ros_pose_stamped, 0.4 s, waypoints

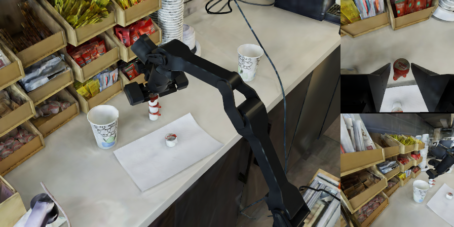R 518 -31 85, 42 -17 -89, -35 -94 2, 45. Camera -169 641 868, 50 -55 -66, -74 -67 0
pose: {position: {x: 0.5177, y: -0.0308, z: 0.0846}, orientation: {x: 0.958, y: -0.169, z: 0.228, w: 0.048}}
gripper: {position: 0.0454}

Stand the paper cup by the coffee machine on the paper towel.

pose: {position: {x: 0.5185, y: -0.0308, z: 0.1182}, orientation: {x: 0.954, y: -0.170, z: 0.241, w: 0.047}}
gripper: {position: 0.0860}
